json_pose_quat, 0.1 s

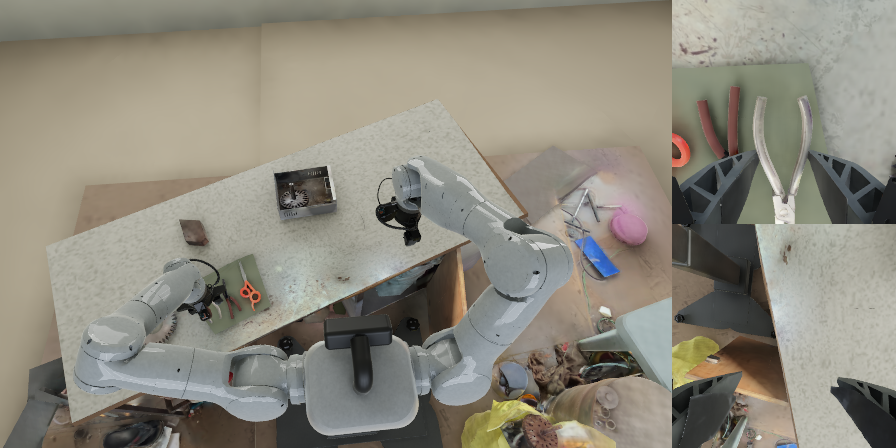R 387 -175 280, 0 -1 -100, 99 15 0, 78. L 277 424 47, 0 -1 -100, -37 93 -1, 39. Camera -97 45 1282, 46 -3 -89, -8 -100 -1
{"right": {"position": [0.387, -0.175, 0.280], "rotation": [0.001, 0.651, 0.759, -0.003], "gripper": 0.078}, "left": {"position": [0.277, 0.424, 0.047], "rotation": [0.000, -0.189, 0.982, -0.004], "gripper": 0.039}}

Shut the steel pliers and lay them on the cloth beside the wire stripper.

{"right": {"gripper": 0.079}, "left": {"position": [0.278, 0.424, 0.036], "rotation": [0.001, -0.188, 0.982, -0.003], "gripper": 0.000}}
